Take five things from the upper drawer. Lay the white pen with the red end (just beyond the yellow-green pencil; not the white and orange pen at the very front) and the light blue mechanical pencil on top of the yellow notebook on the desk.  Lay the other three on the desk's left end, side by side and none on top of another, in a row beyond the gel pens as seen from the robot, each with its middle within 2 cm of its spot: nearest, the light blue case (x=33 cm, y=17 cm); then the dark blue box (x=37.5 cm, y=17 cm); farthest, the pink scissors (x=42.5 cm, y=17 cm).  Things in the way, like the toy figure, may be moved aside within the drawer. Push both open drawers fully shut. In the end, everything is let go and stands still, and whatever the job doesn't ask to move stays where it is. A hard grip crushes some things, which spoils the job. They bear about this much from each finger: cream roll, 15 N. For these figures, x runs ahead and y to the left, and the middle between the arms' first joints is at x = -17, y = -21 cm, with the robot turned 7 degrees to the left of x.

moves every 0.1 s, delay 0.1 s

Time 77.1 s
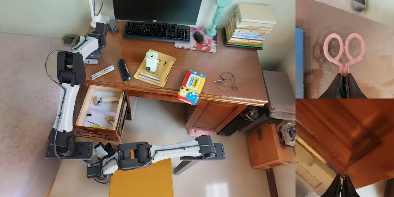C560 R443760321487541590579450535005 L413695457453567557516443581007

R505494504507500499500 L492521501499495503500
R505494504507500499500 L493522501499495503500
R505495503506500499500 L493519501499495503500
R505498502504500499500 L493515501500496503500
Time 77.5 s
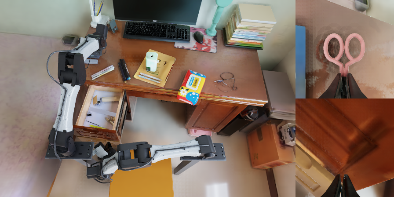C560 R443758322487538592580449533005 L413698458452568556515444581007

R505500501 L493512501500496504500
R503501500 L493511500500496504500
R502501499 L493512498499496504500
L493512498499496504500
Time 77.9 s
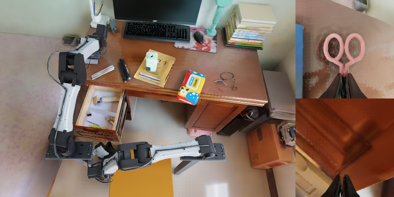C560 R444758322487536593579447531005 L413698458452567556515443581007

L494511499499497503500
L496507500500498502500
L498502500
L499502500
